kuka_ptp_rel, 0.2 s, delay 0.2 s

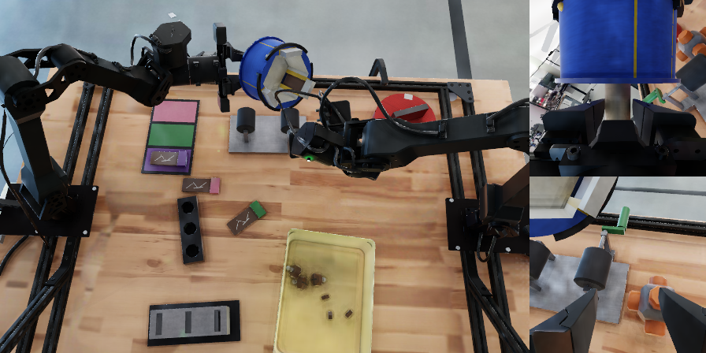R joints -8 97 63 -30 43 60, 168 -106 140, 72 22 -66, 23 -97 -8, 44. L joints 46 112 52 49 31 -119, 297 40 166, 24 -96 -16, -59 -1 -81, 30. Camera -232 -10 863, 37 3 -93, 4 -100 -1

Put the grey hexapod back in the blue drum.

R: PTP_REL {A1 3.06, A2 4.50, A3 -1.16, A4 -0.82, A5 4.93, A6 7.90}
R: GRIP(44.0)
L: GRIP(0.0)
